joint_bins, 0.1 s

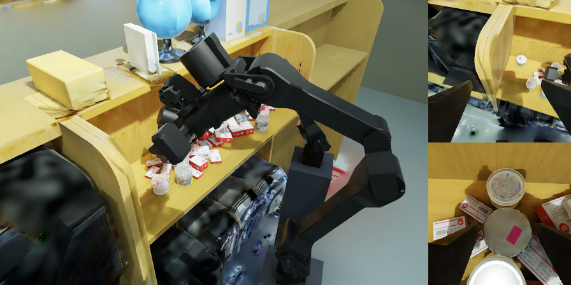R joints 29 121 85 -27 23 39, 462 -53 47, 55 -15 -82, -27 -96 -1, 71. L joints 3 65 86 -61 2 3, 297 241 345, 77 1 -64, 0 -100 -1, 86. Camera 35 667 697, 28 -75 -60, -94 -35 0

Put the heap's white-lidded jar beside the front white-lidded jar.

128 129 128 129 128 128 208 128 128 128 128 128 128 255
